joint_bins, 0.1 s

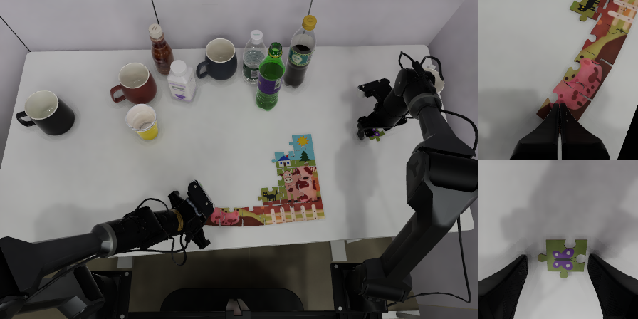R joints -13 117 -86 -1 64 -32, 387 -387 17, -2 1 -100, 35 -94 -2, 69. L joints -55 82 -27 2 8 -1, 166 62 14, 27 -45 -85, -84 -53 2, 0. Camera -3 -2 848, 35 -3 -94, -2 -100 2

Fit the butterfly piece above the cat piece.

128 128 128 128 128 128 177 128 128 128 123 129 134 0
